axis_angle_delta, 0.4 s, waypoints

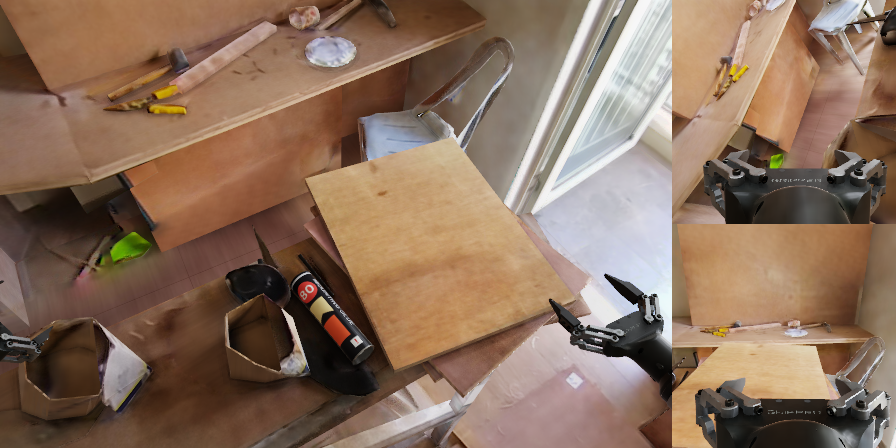R 423 -329 208, 93 29 -24, 30 -95 1, 102. L 517 526 156, 76 -13 -63, -56 -62 -55, 102. Camera 88 78 869, 60 -7 -80, -11 -99 0

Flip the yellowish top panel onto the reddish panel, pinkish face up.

left position: 14.2 -6.0 -2.2; rotation: 0.71 -0.27 -0.65 25.7
